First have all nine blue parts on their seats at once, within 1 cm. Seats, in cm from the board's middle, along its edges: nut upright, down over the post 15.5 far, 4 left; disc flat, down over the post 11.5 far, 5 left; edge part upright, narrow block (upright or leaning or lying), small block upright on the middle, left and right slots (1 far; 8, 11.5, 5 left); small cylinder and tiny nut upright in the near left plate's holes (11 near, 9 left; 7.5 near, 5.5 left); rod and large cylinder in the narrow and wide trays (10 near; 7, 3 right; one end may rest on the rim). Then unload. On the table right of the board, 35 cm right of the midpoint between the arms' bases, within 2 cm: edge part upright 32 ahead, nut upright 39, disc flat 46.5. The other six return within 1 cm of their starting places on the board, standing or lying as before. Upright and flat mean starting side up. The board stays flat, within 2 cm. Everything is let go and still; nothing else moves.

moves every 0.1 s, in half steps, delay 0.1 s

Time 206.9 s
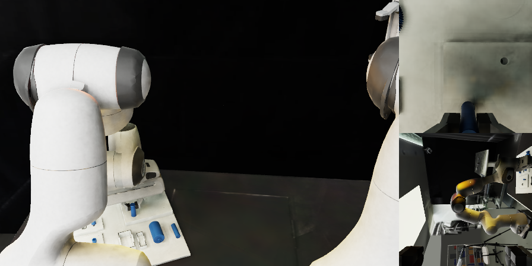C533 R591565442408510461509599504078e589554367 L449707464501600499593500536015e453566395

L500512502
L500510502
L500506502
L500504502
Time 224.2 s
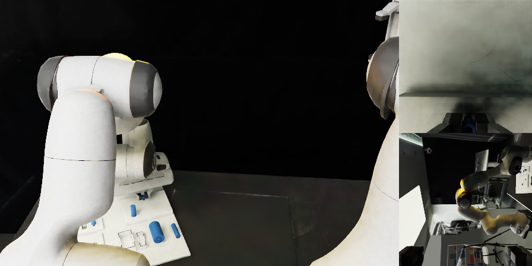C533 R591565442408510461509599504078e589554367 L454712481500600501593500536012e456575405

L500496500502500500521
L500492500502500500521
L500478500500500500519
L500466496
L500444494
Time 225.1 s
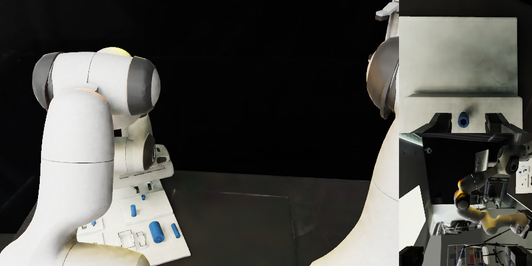C533 R591565442408510461509599504078e589554367 L454705483500600504593498536031e455572402

L400452403494500500500
L374468381492500501500
L363478370494500500500
L374490379
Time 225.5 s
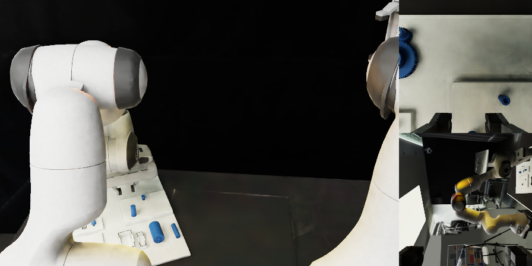C533 R591565442408510461509599504078e589554367 L440701473500600502593499536031e450566395

L391502390
L423512414
L449518436
L477510460
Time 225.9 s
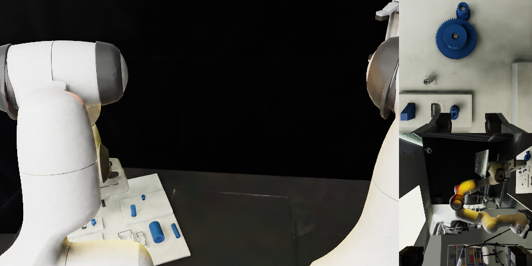C533 R591565442408510461509599504078e589554367 L422703459500600501593499536031e444563391

L494502478
L503498490
L506496496
L506496496
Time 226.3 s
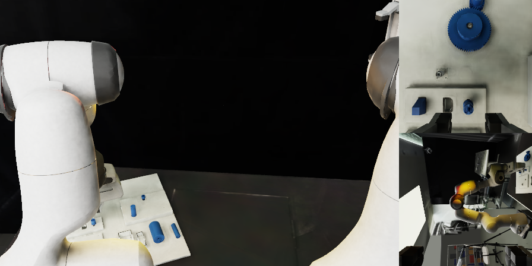C533 R591565442408510461509599504078e589554367 L420704455500600501593500536031e443563390

L506496496
L506496496
L504496496
L504494496
L502494498
L500494498
L498494498
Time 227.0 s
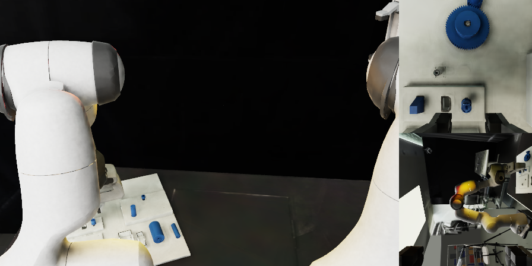C533 R591565442408510461509599504078e589554367 L420704455500600501593499536031e443563390

L498496496
L498498496
hold
hold
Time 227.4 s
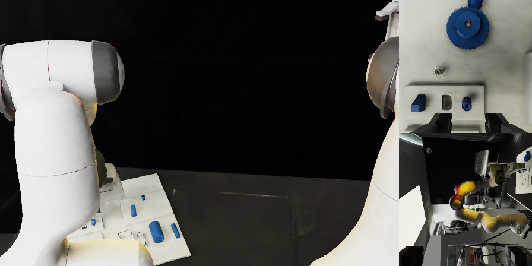C533 R591565442408510461509599504078e589554367 L420704455500600501593499536031e443563390

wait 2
L500512502
L500524502
L498536502
L498548504
L498554506
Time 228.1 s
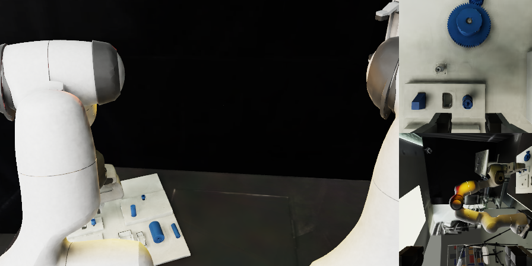C533 R591565442408510461509599504078e589554367 L420705454500600500593499536031e443563390

L499556510
L499552514
L497544516
L496534520
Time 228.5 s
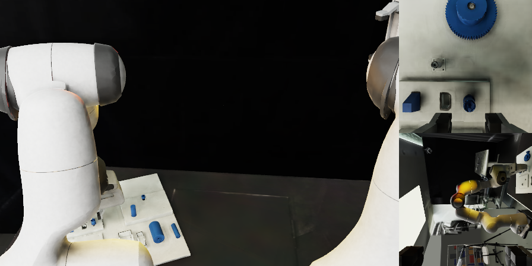C533 R591565442408510461509599504078e589554367 L421709452500600499593500536031e443565393

L496528520
L496524520
L496522520
L495522518
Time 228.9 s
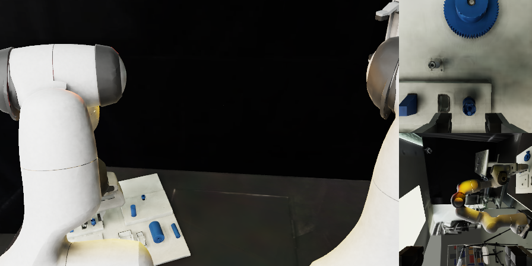C533 R591565442408510461509599504078e589554367 L421710453500600499593500536031e442566394

L495522518
L495522516
L495518510
L496510506
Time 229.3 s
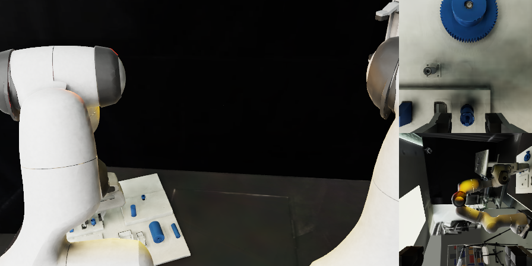C533 R591565442408510461509599504078e589554367 L420712454500600501593500536031e442567396

hold
L500494500
L502492498
L502492498
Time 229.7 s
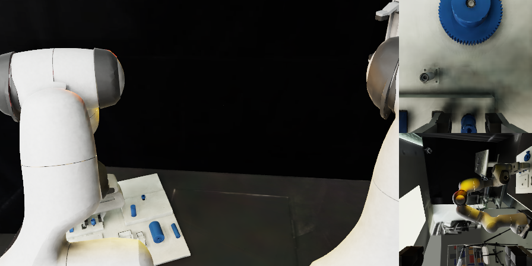C533 R591565442408510461509599504078e589554367 L420714455500600501593500536031e441569398

L502492496
L502492496
L502492496
L502492496
L502492496
L502494496
L502496494
L504498494
L502500494
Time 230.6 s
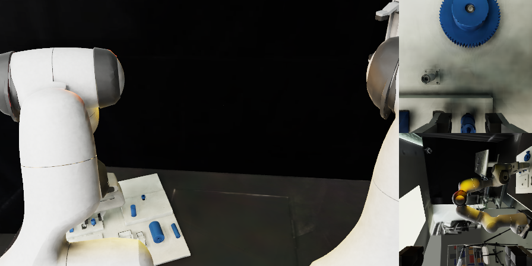C533 R591565442408510461509599504078e589554367 L420713456500600501593500536031e441568397

L502500496
hold
hold
hold
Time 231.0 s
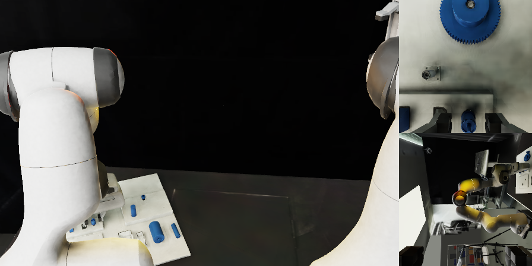C533 R591565442408510461509599504078e589554367 L420713455500600501593500536031e441568397

hold
L500500502498500500492
L500500502498500500492
L500500502498500500484
L500500502498500500488
L500500502498500500489
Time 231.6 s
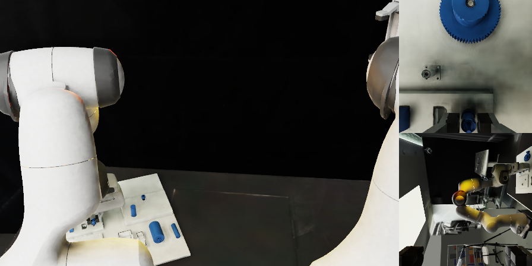C533 R591565442408510461509599504078e589554367 L420713455500600501593499536014e441568397

L498500502500500500491
L498500504500500500495
L496500504500500500495
L498480502500500500495
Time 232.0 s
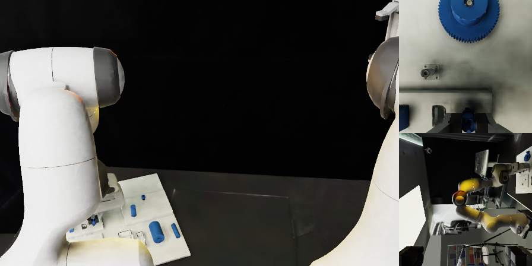C533 R591565442408510461509599504078e589554367 L420713455501600500593499536012e441568396

L498462502
L490458523
L481460542
L476482554
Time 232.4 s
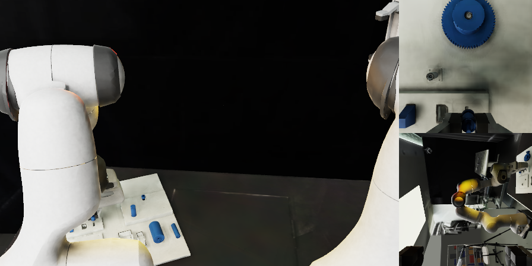C533 R591565442408510461509599504078e589554367 L420709456501600500593499536012e442566395

L473504560
L479524542
L484540525
L489550511
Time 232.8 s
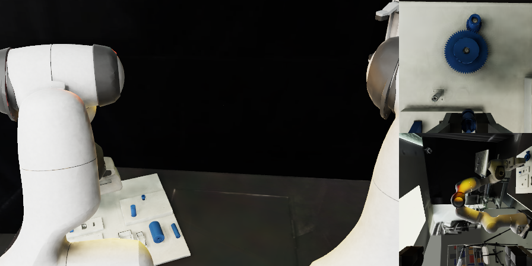C533 R591565442408510461509599504078e589554367 L418705464502600501593498536012e442566394

L490554505
L490550507
L491546509
L491540509
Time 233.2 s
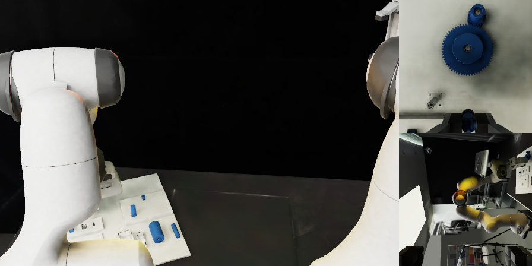C533 R591565442408510461509599504078e589554367 L417709464502600499593499536012e441569398

L493536509
L493534509
L493532509
L495530508
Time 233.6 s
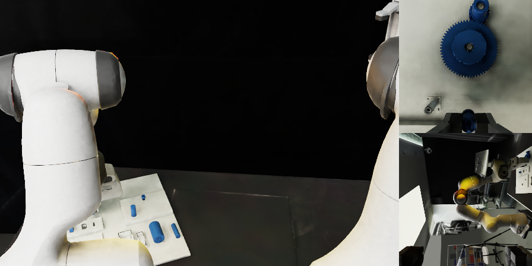C533 R591565442408510461509599504078e589554367 L417711464501600499593499536012e441570399

L495530508
L495530508
L495528508
L495528508
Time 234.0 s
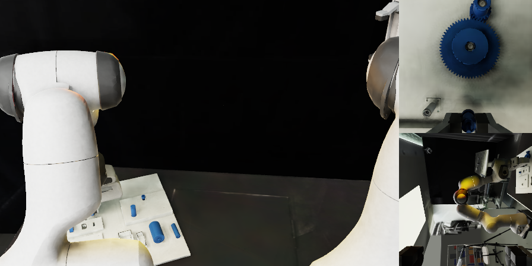C533 R591565442408510461509599504078e589554367 L417712464501600499593500536012e441571400

L495526508
L495524508
L497524508
L497522508
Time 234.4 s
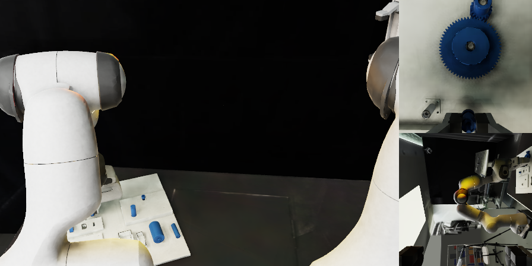C533 R591565442408510461509599504078e589554367 L417713464501600499593500536012e441571401

L496522506
L496516504
L496508504
L496504502
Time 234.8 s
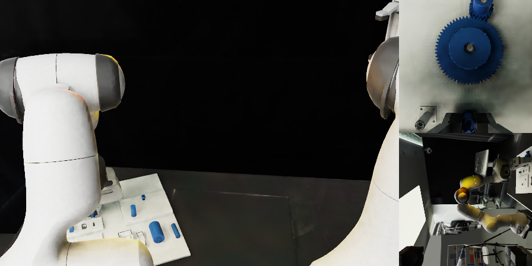C533 R591565442408510461509599504078e589554367 L417715465501600500593499536012e440573402

L498504500
L500504498
L500504498
L500504498
L500504498
L500504498
L500504498
L500504498
L500504498
L500504498500500502514
L500504498500500502510
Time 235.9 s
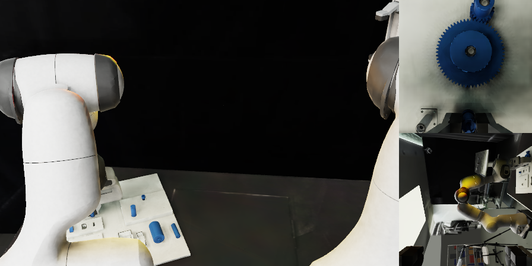C533 R591565442408510461509599504078e589554367 L416715465501600501593499536013e439573402

L500504498500500502507
L500496500
L502490504
L502490504
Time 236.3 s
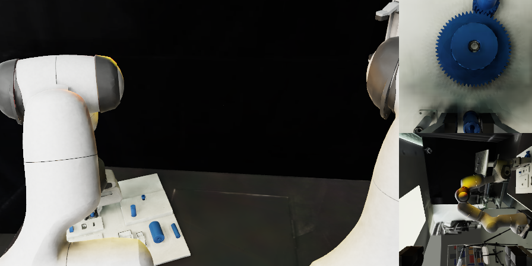C533 R591565442408510461509599504078e589554367 L416717464500600500593500536021e439574403

L502490502
L502488502
L502486500
L502468498
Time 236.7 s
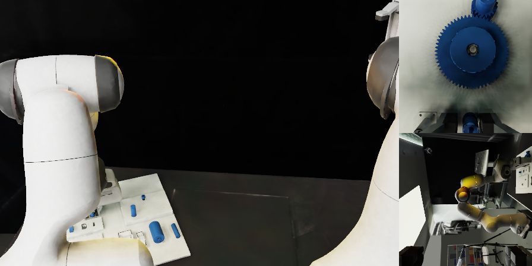C533 R591565442408510461509599504078e589554367 L416717465500600501594500535021e439574403

L502452498
L502426496
L501408490
L489410467
